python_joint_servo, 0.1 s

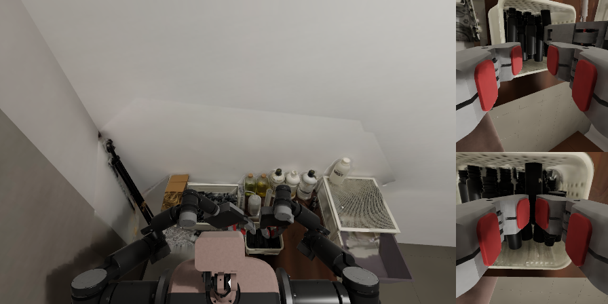R joints -45 98 -145 104 44 -130 -101, 349 -224 76, -1 0 -100, -1 -100 0, 17. L joints -138 -115 151 -91 -42 94 -89, 326 -107 172, 1 -56 -83, -2 -83 56, 40. Camera -126 -27 1223, 69 2 -73, 0 -100 -2
right.servo_j([-0.781, 1.712, -2.525, 1.812, 0.763, -2.266, -1.770])
right.gripper.move(0.017)
left.servo_j([-2.416, -2.011, 2.631, -1.594, -0.733, 1.646, -1.550])
left.gripper.move(0.040)

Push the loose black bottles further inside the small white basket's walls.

right.servo_j([-0.782, 1.713, -2.530, 1.809, 0.761, -2.264, -1.772])
left.gripper.move(0.037)
